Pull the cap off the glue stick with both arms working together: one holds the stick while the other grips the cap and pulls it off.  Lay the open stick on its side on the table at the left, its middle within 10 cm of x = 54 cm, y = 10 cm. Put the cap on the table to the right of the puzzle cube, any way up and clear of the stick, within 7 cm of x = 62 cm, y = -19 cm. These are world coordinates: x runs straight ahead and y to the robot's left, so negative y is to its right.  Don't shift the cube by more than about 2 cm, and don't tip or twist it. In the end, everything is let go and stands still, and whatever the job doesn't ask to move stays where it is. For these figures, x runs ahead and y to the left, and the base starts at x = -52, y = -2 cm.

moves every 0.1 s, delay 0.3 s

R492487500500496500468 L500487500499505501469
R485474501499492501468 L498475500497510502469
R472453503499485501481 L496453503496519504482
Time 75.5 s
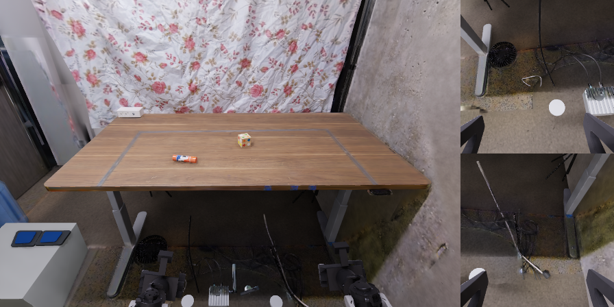C532 R587684367510558581599485499089e576659215 L444692364494563577599514495089e448659213 E500531

R467440504499481501500 L487439505496523506500
R464431507500479501500 L490428509495529506500e402468533
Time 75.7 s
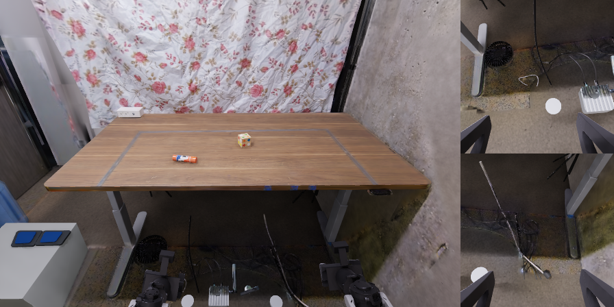C532 R584682367507559581599485502067e578658215 L447691363500565576599513490067e445658214 E500531

R465429510501479501500 L494419510494534506500e391454545
R465433510501479500500 L495414511492538507500e382439556
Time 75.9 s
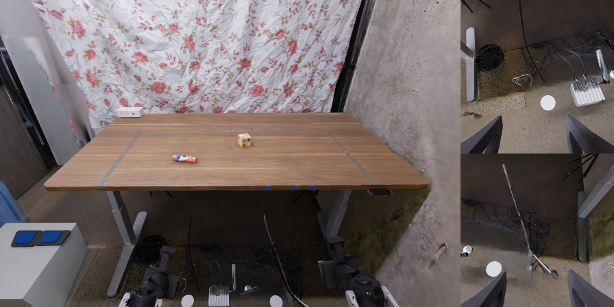C532 R576675366496561579598487515056e583658216 L447685363507567574597513479057e436657215 E500531

R464437510500479500500 L493407512491542508500e377422567
R463441511500479501500 L491401515490547509500e377406578
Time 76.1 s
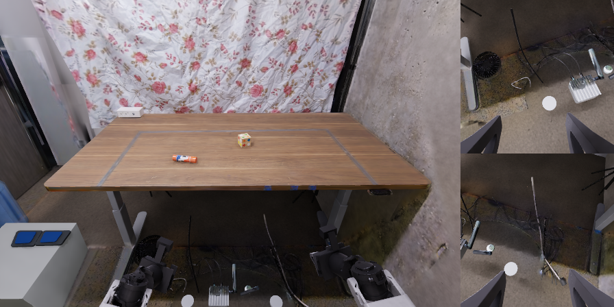C532 R568662367482562577595490531057e591655221 L446677364515568572593514467058e426654218 E500531

R460439511498475500500e586434571 L489395518489551510500e382392588
R453432512497470500500e574428581 L486392521488554511500e393383596
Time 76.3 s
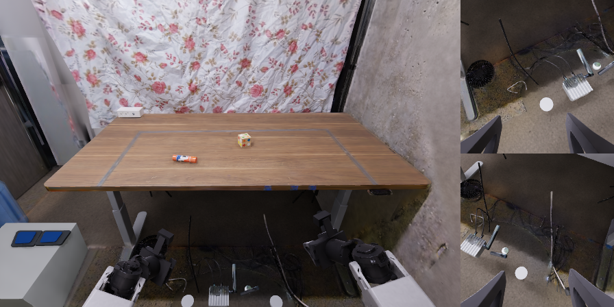C532 R559651368470561573589491544057e600652228 L447670365523570568588514455058e416650223 E500531

R447425514497467500500e560424589 L480390524487557512500e408378602
R443421516497465501500e547420595 L475390527486559513500e426377608
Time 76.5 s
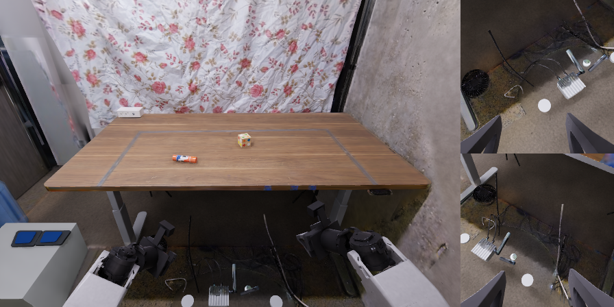C532 R554645369463561570585492552057e609647234 L449663367532571563581514443058e406645230 E500531

R437419517497462501500e536416600 L473389529484563514500e444377614
R429420517496458502500e524411604 L469388534483566515500e462376622
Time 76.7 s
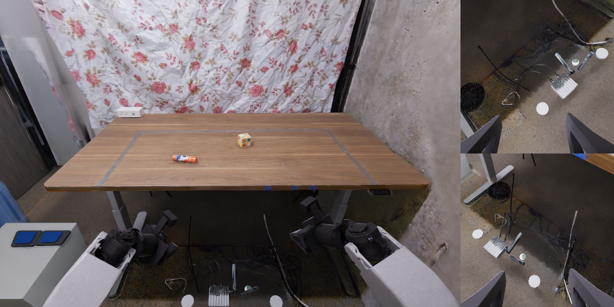C532 R547640369456562565579493561057e617641241 L452655369540572556571514431058e398638237 E500531

R425417520496455502500e512407609 L466386538482571516500e479373631
R425418521496455502500e503406609 L461387541482571517500e491371633
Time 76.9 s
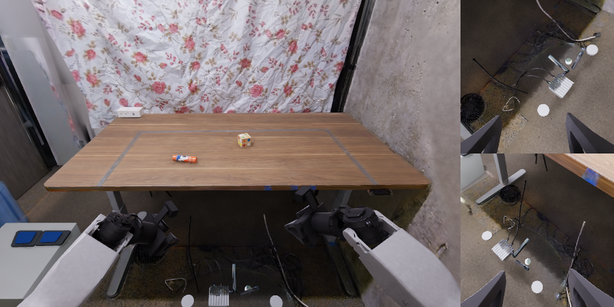C532 R542633371449562560572493569057e621636249 L453649372546574549561514422058e393632245 E500531

R427419523496455501500e494405607 L456388543482572519500e502368635
R433424522497458501500e490409600 L453392542483570519500e507369629
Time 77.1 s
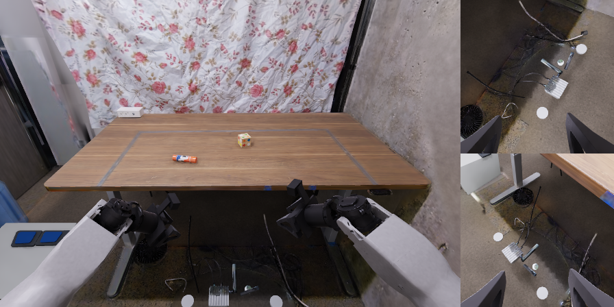C532 R535629372442562553564495576057e623631256 L456645374552575542550513414058e391627252 E500531

R438429520497460501500e486413592 L448395541484567520500e511369623
R449437518498466500500e487423579 L445402537486560520500e511377610
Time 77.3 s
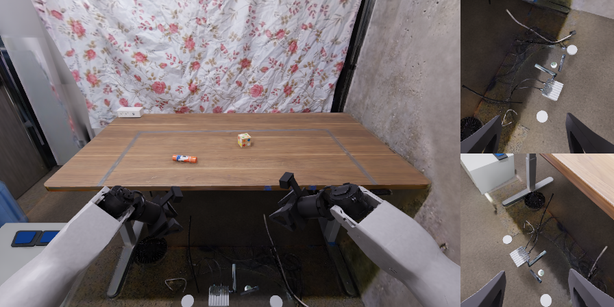C532 R529625373436561546556497583057e623626263 L458641377557575533539511409058e391623259 E500531

R461445516499472500500e489434565 L444408532487553519500e510387597
R471452514499478499500e490445552 L443414528489546519500e509396585
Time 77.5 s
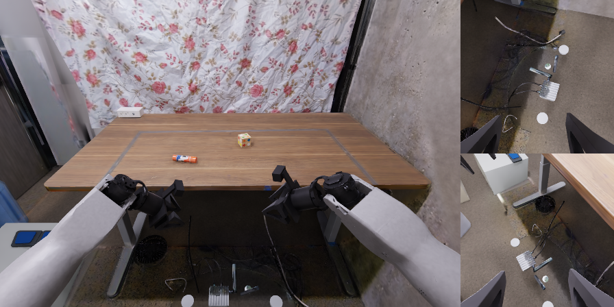C532 R524621374431561538547498588057e623621270 L460638379560576525527510404058e391619266 E500531

R479460511500484499500e492456540 L444421524491540518500e508406573
R487468510501490499500e494468528 L446428521492534516500e506417561
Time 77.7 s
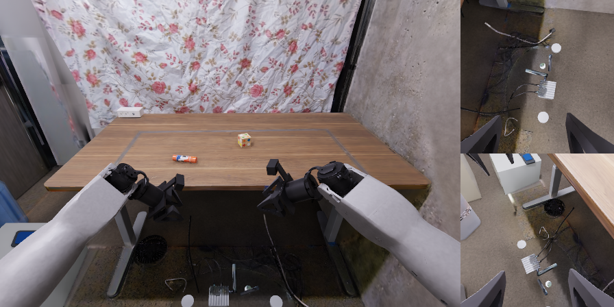C532 R519617376427561531538500592057e622615277 L460635381561577516516508402058e392614272 E500531

R494476509502495500500e496481516 L451436518494527514500e505429550
R498486506 L457445515496521512500e505441540
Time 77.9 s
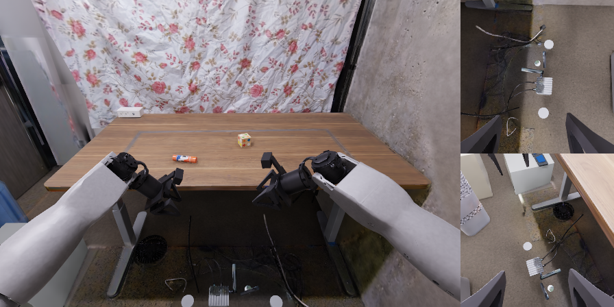C532 R515613376425562522529501596057e622609283 L458631383560579508505506400058e392608277 E500531

R498496502 L465454513497516510500e503453530
R498501500 L474464511499510507500e502466520
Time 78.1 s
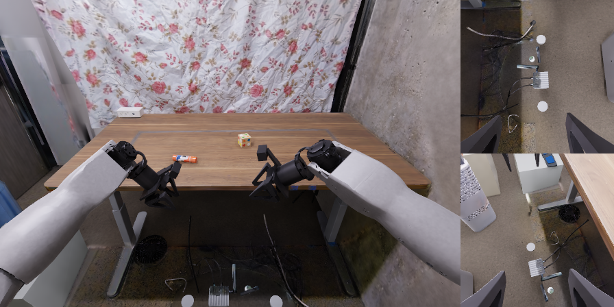C532 R513608378424563518523500597057e621604287 L455627385558582500494504400058e393602283 E500531

L484475509500504504500e501479512
R499498501 L495487506
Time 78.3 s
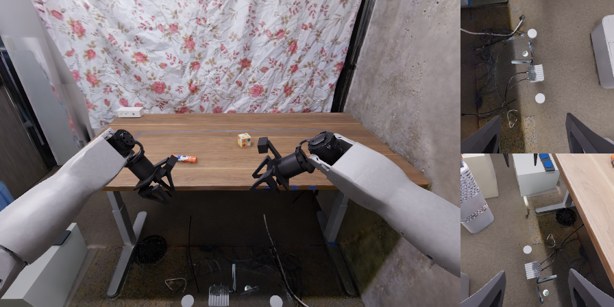C532 R513605379424562519523498597057e621603288 L450622386553584492484500401058e393596287 E500531

L499497502
L500502500
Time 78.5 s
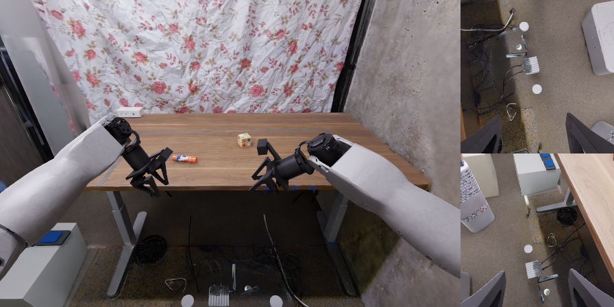C532 R513606379424562518523499597057e621603288 L445616387549586488478499402058e394590291 E500531

hold
hold
